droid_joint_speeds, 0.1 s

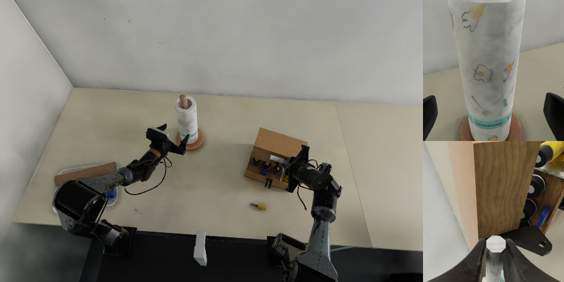R joints -19 61 -40 39 47 58, 275 -297 216, 64 23 -74, -77 23 -59, 16. L joints -25 91 -33 0 -37 0, 387 127 194, 88 -38 -29, -39 -92 0, 99. Camera -97 -41 1021, 48 2 -88, 6 -100 1

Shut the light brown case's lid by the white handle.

[0.01, -0.13, 0.37, 0.14, -0.16, -0.19, 1.00, 0.00, 0.00, 0.00, 0.00, 0.00, 0.00, 0.00]
